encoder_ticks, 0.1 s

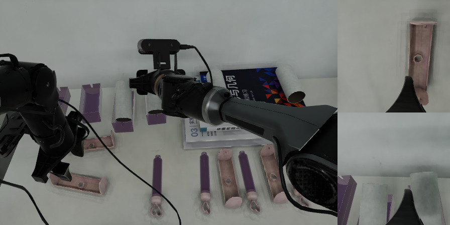R joints 43 138 -112 -64 26 87, 536 73 115, 82 22 -53, 16 -97 -16, 58. L joints -11 99 -66 0 59 -87, 317 244 86, 1 1 -100, 97 -23 1, 48. Camera 12 29 565, 67 3 -74, -1 -100 -4
2537,3621,771,1320,2345,3039,58,1922,3172,1299,2049,2721,1060,48

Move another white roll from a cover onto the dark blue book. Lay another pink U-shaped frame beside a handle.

2534,3626,763,1330,2345,3026,59,1923,3177,1301,2048,2713,1062,49
